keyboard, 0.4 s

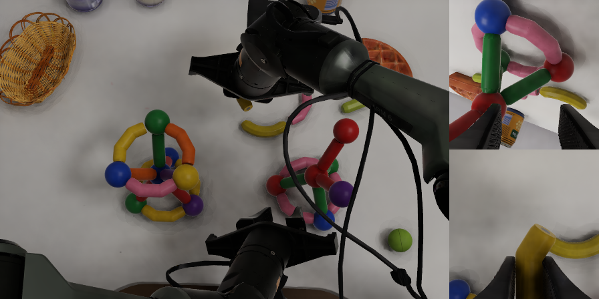R 20 684 354, -14 96 23, 98 17 -9, 16. L 73 703 169, 32 69 65, -93 37 7, 36. Camera 805, -1 93 36, 100 1 0

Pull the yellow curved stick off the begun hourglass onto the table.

R> a12 f31 w47 i1 e15 x15 L> a56 f4 w4 k1 q12 j1
